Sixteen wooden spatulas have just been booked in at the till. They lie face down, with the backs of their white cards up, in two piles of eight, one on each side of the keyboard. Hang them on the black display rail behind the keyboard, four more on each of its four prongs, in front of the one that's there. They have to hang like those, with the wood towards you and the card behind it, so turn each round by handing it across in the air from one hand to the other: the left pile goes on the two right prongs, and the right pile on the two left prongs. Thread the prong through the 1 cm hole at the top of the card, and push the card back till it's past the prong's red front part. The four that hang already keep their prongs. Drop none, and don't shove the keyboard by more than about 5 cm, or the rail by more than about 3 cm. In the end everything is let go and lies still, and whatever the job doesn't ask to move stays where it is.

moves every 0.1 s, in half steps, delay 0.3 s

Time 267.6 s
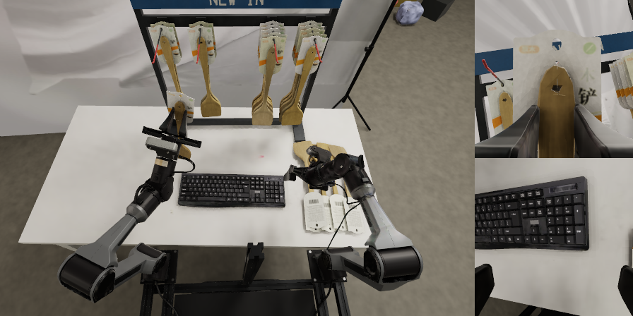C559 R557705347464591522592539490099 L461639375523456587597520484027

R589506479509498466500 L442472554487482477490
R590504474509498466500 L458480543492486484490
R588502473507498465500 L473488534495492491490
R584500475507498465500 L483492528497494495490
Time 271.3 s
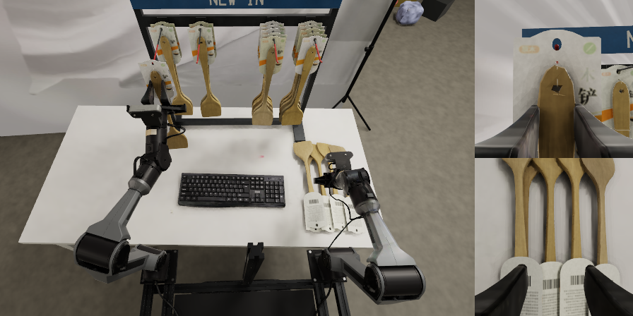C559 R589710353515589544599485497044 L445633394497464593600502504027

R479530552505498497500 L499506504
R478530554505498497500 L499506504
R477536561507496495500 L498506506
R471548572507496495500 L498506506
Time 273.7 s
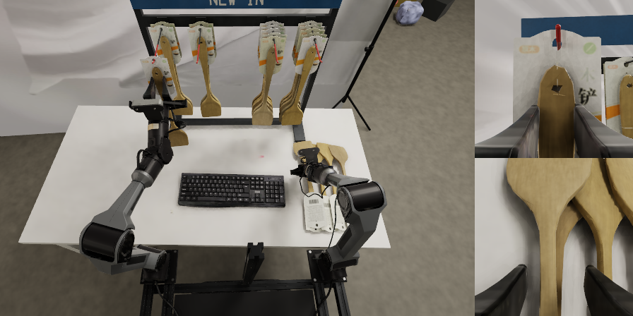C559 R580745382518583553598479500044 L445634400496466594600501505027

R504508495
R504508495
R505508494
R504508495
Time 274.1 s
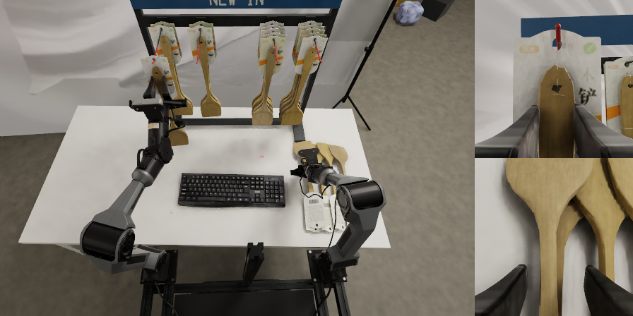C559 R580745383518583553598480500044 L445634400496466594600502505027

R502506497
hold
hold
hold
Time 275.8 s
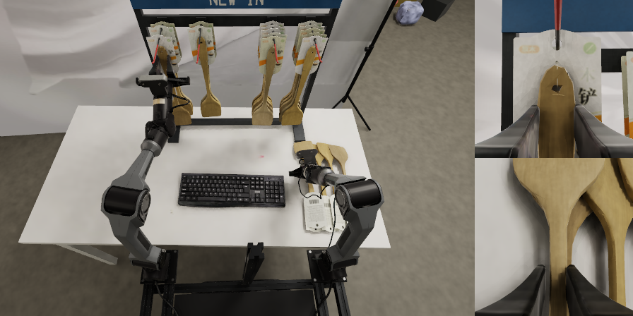C559 R579747382517584552598479500015 L445635424498463593600501502027

R456438475503512518490 L500502516500500500524
R446440472501512524490 L499502507500500500524
R443440472500512526490 L500502503500500500519
R437442470498512529490 L499506502
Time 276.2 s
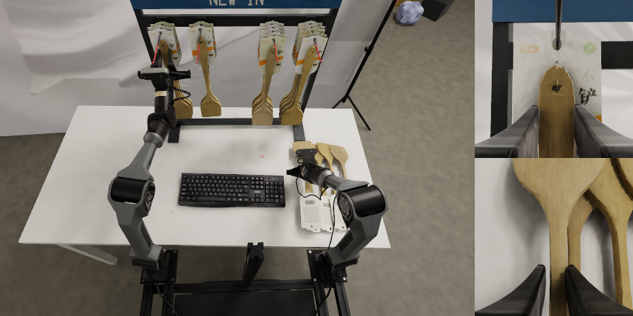C559 R574741379515585551599485495015 L445635433499462592600501502029

R431440471495512532490 L500508500
R436446477495510529490 L500508500
R435446482494506531490 L502510471
R435446482492504529490 L503512441
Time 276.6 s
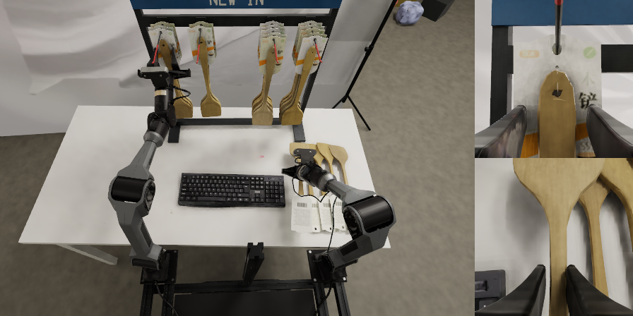C559 R566735373508588547599498487015 L445634433499461592600501502050

R435448482492504529490 L503508426
R436448485492502529490 L513500416502504507500
R436448487492500529490 L525500410504506511500
R435446489492498529490 L534506409505508517500
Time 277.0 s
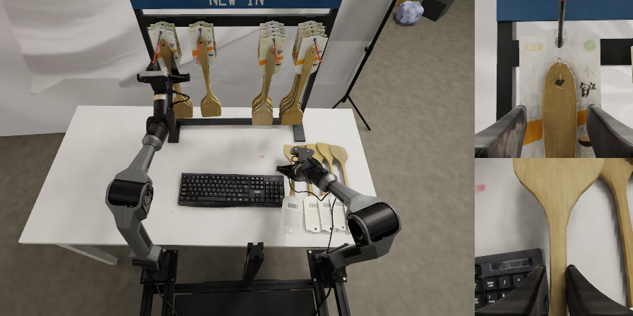C559 R557729368497591541598511481015 L444636428498463593600501502050

R449454493495498522490 L529506434504508514500
R450454496494498523490 L531510435505510517500
R447452496493496525490 L536514429506514518500
R437446496492496529490 L542518418507516521500
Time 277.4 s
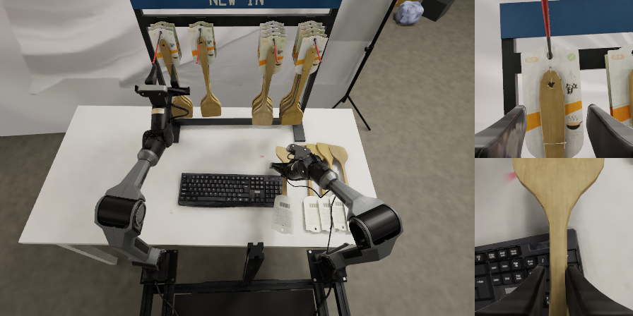C559 R548724366485593535595523478015 L447636415503462592600507500050

R451456497494496523490 L534512438506512515500
R453460498493496522490 L537512437506514515500
R447460499491494524490 L539516429508518516500
R442454500489494527490 L545522418508522519500
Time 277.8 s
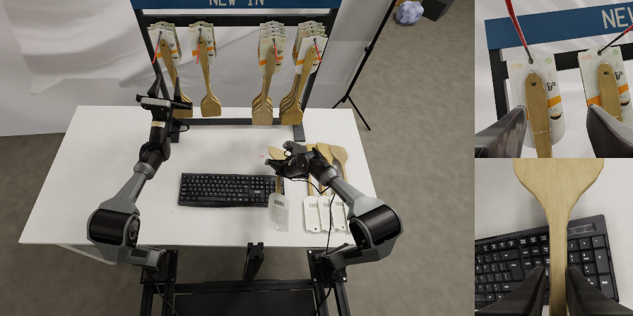C559 R541719364474592529592533477015 L451638405513461591598517494050

R453462501493496522490 L535516436506518515500
R456462501493496522490 L533516437507518513500
R452462503491496524490 L533520429507518513500
R445456502489494527490 L536524419508522516500
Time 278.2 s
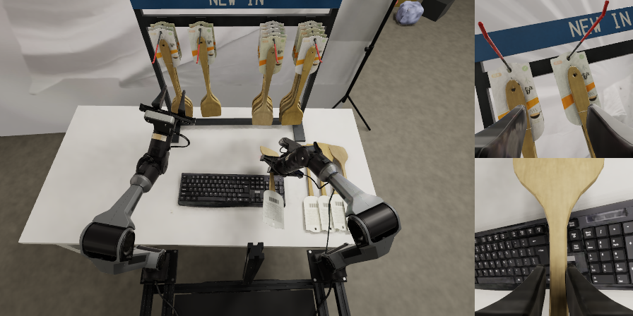C559 R533715364463590523588542476015 L457641394525459588595527485050

R456462504493496522490 L526518439506516512500
R456464501491496524490 L526518439506518512500
R453462501490496525490 L526522432504518514500
R446458500489494530490 L532528418506522515500
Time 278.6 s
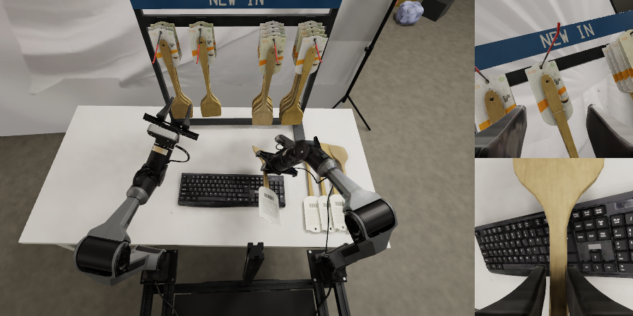C559 R527711363454587517583549474015 L463643383538459583590536477050

R458464502494496523490 L524522437504518511500
R456464501493496522490 L524522437504518511500
R452462500490496525490 L525524430504518514500
R444460499488496528490 L529530418506520518500
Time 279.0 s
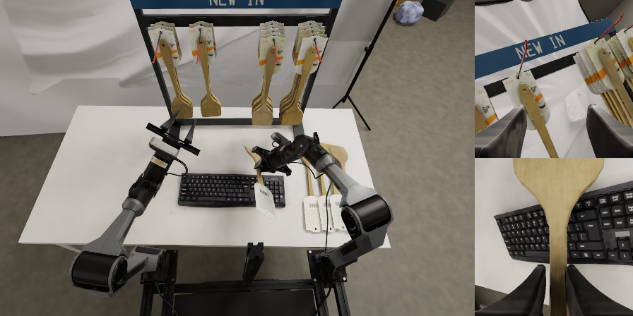C559 R520707363444582510577557472015 L467646372550460577584544469050

R456464498491496524490 L523524439504516514500
R454464497491496524490 L523526436504516511500
R451464494490496525490 L525528430504516514500
R442462492488494528490 L526534419506518515500
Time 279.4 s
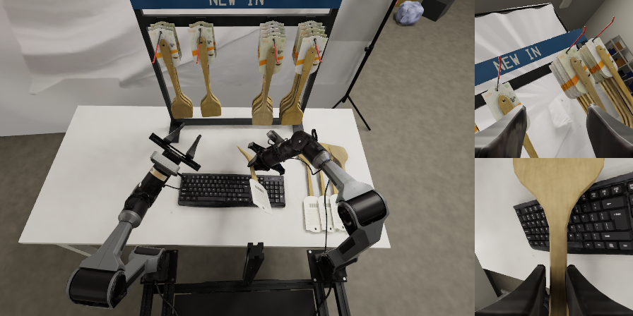C559 R514705363435576505571563467015 L471649362560462570576553463050

R454466494491496524490 L520526439504514511500
R451464491491496524490 L520530439504516511500
R447462489490496525490 L522532433503516512500
R440460488488494528490 L528538420504520514500
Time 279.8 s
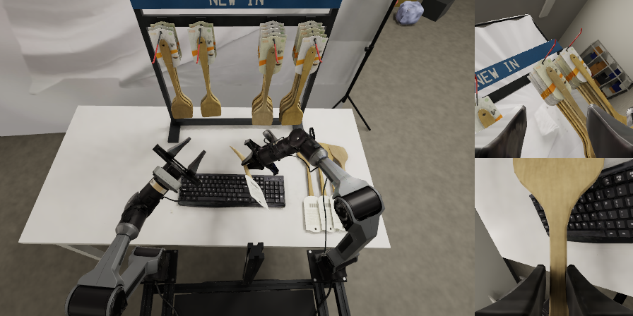C559 R508702363427569500564567462015 L475652351569465563568561459050

R452464490491496524490 L522530441503514510500
R450464489490496525490 L523532442504516511500
R449464487490496525490 L525532440504518511500
R449464487490496525490 L526534439504520511500
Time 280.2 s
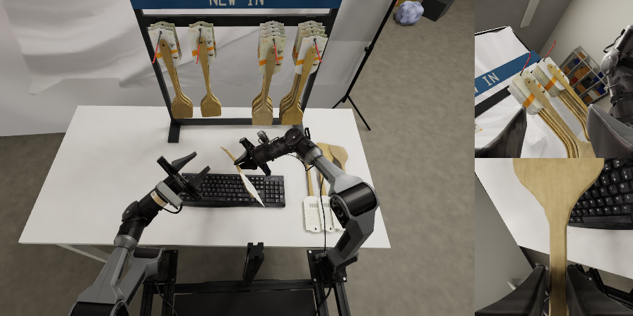C559 R501700362421561495557570457015 L479656340577469555559567456050

R453462488493496525490 L524532445503518510500
R466466491498496519490 L516524461501512506500
R466466491498496519490 L518520474501512506500
R466466491498496519490 L521518481499514504500
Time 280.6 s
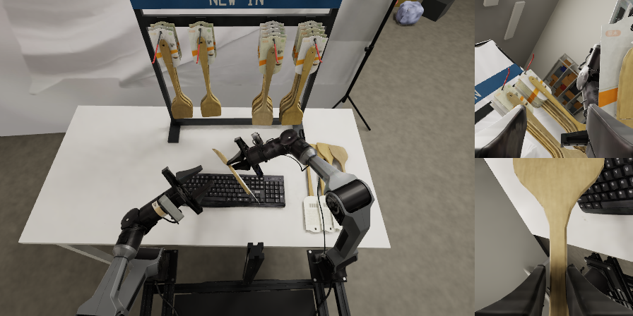C559 R495699360415552491550572452015 L482660331584472547550574454050

R465466493497496520490 L524518483501514506500
R468466492498496519490 L521516486499512504500
R471468492498496519490 L519514489499510504500
R473468492499496517490 L515514494499508504500
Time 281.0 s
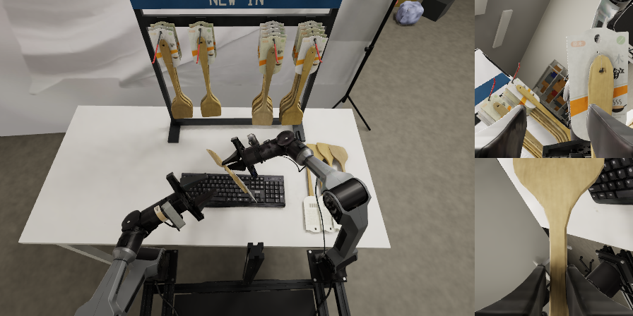C559 R490697359412546489545574449015 L485662326588475541544576453050

R473468492499496517490 L515514497499508504500
R473468492499496517490 L515512497501508506500
R478470493500496513490 L512508497500506503500
R485472493501496511490 L508504496
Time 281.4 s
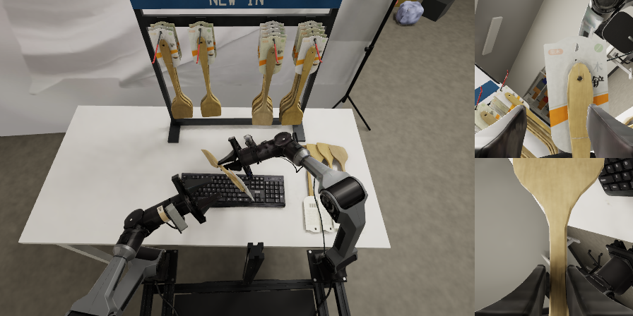C559 R487696359409541488541575447015 L488664324591477536539578451050

R489472494503496510490 L504504498
R491472495503496510490 L502504501
R491474495504496508490 L502502504
R492474497504496508490 L502502504
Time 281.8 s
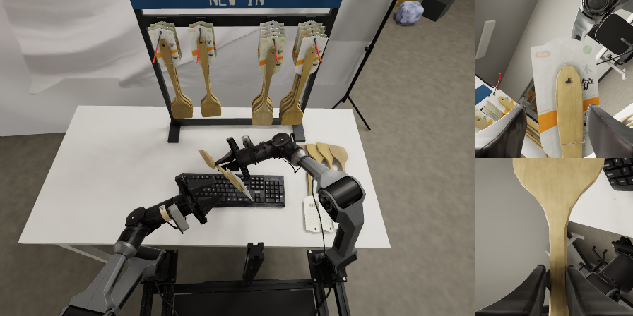C559 R485696359408538487539575446015 L490665324592479533536579451050

R492478497502498507490
R495486496
R498492499
R500496500
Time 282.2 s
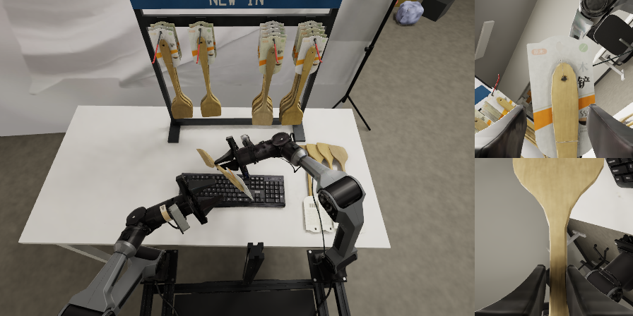C559 R484694358408536487537576447015 L490665323592479532535579451050

hold
hold
hold
L521500499501502493500
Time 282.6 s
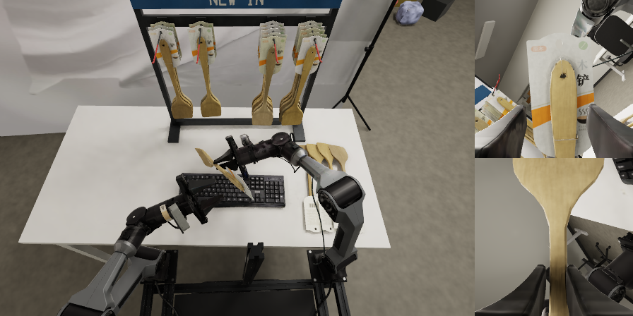C559 R484693358407535486536577447015 L490665324592478532536579450050

L538496497501504486500
L534498499501502486500
L528498510500498490500
L526498513
L526498513
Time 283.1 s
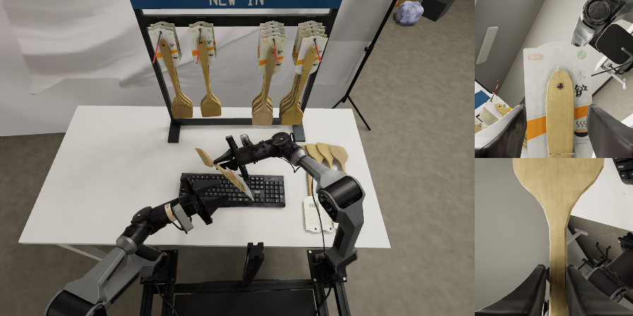C559 R484693358407535486536577447015 L493664323592475529537578449050

L521494512502500497500
L517492511
L513490506
L513486503504502495500
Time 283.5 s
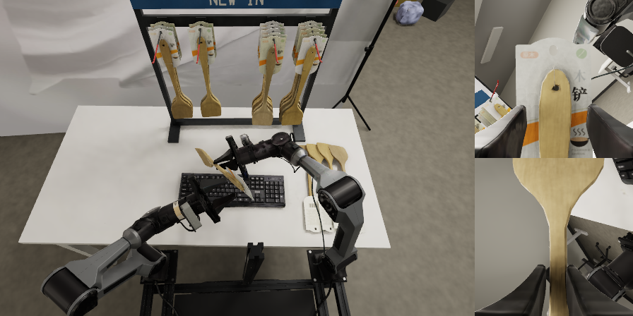C559 R484693358407535486536577447015 L498665325591472530540576449050

L513484503504502495500
L513484506504502495500
L509486502504502495500
L504486498504502495500
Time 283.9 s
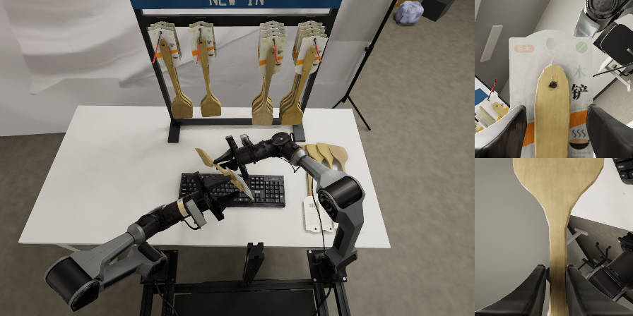C559 R484693358407535486536577447015 L501666327591472531540576449050

L501486496504502495500
L499486494504502495500
L499484494504502495500
L499486494505502497500
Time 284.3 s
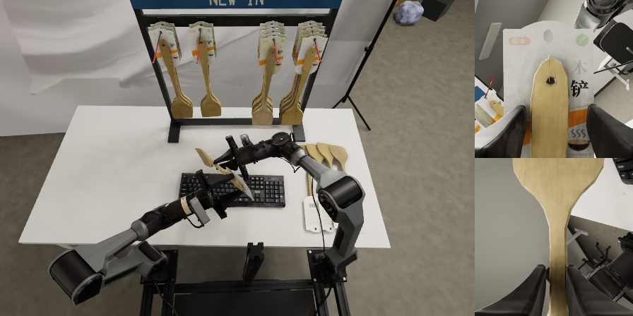C559 R484693358407535486536577447015 L503667328591473532540575448050

L499488494505502497460
L498490496502502497460
L500496497501502498465
L500498497500502500474
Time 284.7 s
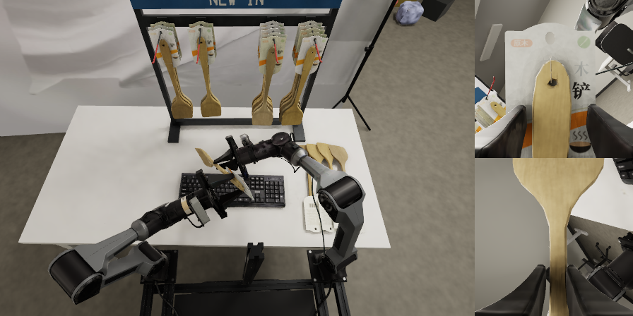C559 R484693358407535486536577447015 L503666328591472531541575448042

L500498497500502500474
L500498497500502500474
hold
hold
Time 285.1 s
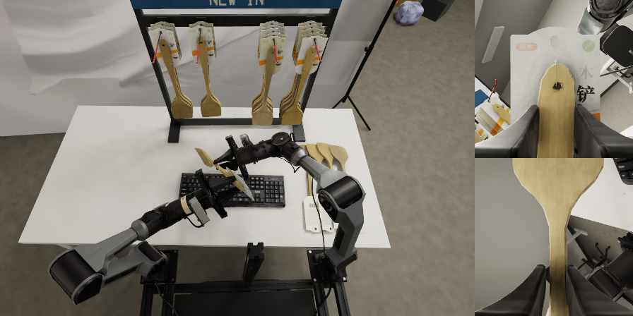C559 R484693358407535486537577448015 L503665328591471531541575449027

hold
hold
R500500500500500500540
R500500500500500500540
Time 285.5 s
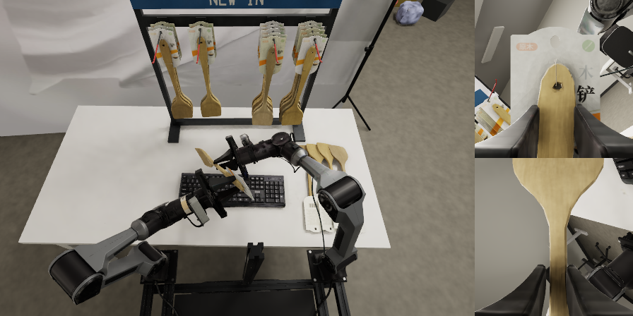C559 R484693358407535486537577447015 L503665328591471531541575448027

R500500500500500500540
R500502500501500498540
R500502500501498498540
R500502500501500498528
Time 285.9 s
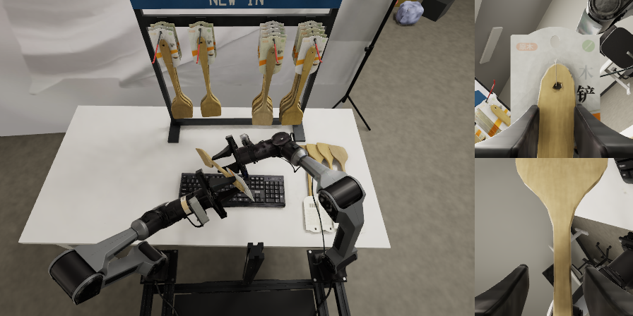C559 R484693358407534486536577447050 L503665328591472530540575448027

R500504500501500498512
R501506498
R501506498
R501506498
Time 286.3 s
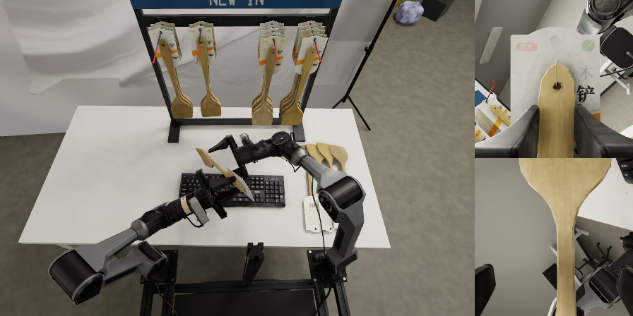C559 R484692358407534486536577447098 L503665328591472530540575448027

R501504498
R510506503
R521506506502500497500
R547516502510498487500 L488494516495492493490
R571522498516498480500 L475486531493486487490
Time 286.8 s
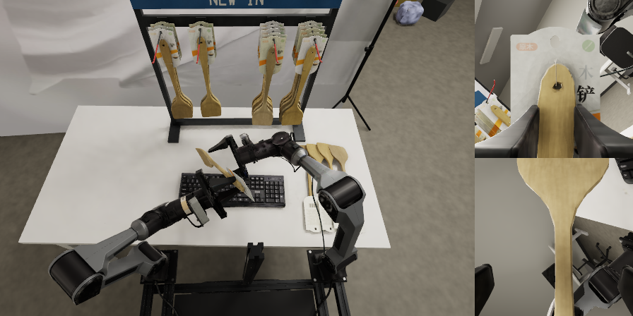C559 R484692358407534486536577447099 L503665328591472530540575448027

R580526492519496477500 L469482539490482484490
R584530488518494474500 L469480549488478480490
R585532483518494471500 L470480558486476479490
R579530481517494472500 L474482558487476482490
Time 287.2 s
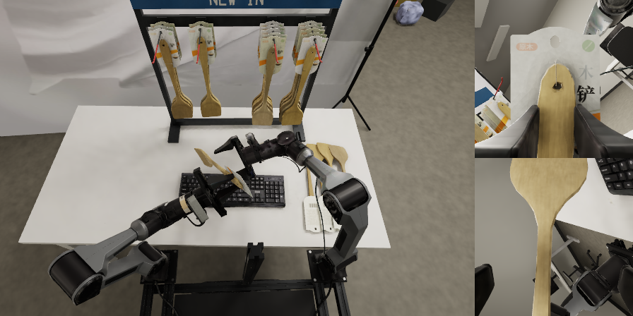C559 R489694359409540488540577451099 L502663329589469532544573448027

R580530479517496472500 L479484562487478482490
R583530479517496472500 L479482565488478480490
R582528481516496474500 L481482562488478480490
R583528482517496472500 L483480560488478480490
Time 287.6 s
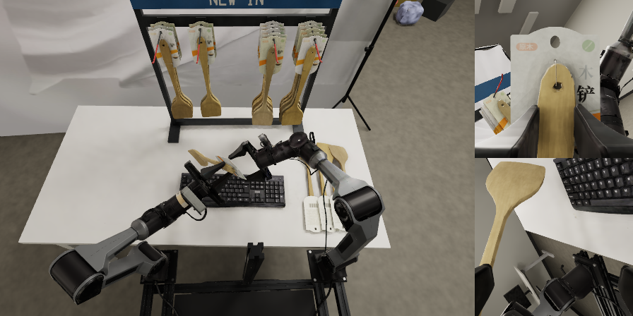C559 R504698356418556492554575462099 L496659339579461547560563451027

R586528482516496470500 L483476563488476480490
R583526482515496471500 L485478560489478481490
R585526483515498471500 L487478561488478480490
R589524481515498471500 L487476561488478480490
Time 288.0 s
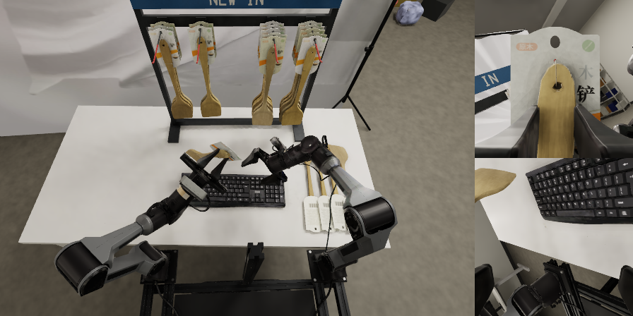C559 R517701353427568497566569470099 L492655349567456560573553457027

R586524482515498471500 L488476560488478480490
R586520484515498471500 L488474560487478482490
R588520483515498468500 L488474560485478480490
R584518485514498470500 L491476557485480483490
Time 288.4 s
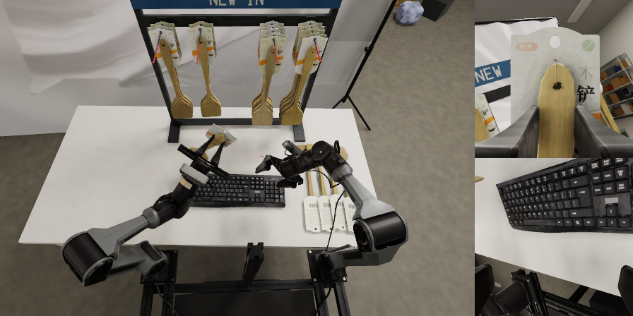C559 R529704351437578503575562477099 L490651357555453569583543463027

R588516483514498470500 L490478558484480485490
R591514483514496470500 L488478560482478483490
R586512484512496472500 L491480557484480485490
R588510483512496469500 L488480557482480483490
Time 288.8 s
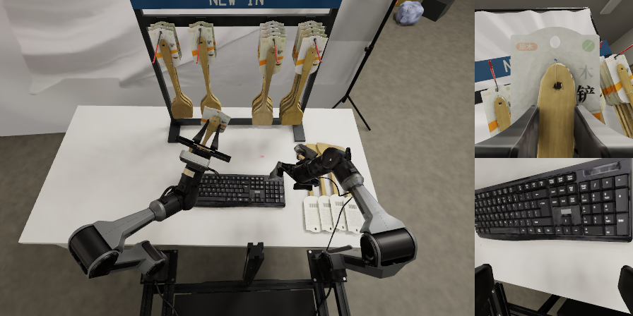C559 R542706349450586511584551483099 L486645366539451578592530473027

R591510483513498467500 L485478557482480483490
R583508482511498470500 L487480551484482485490
R586506482512496469500 L485482552484482485490
R590502480511496467500 L484484556484482485490
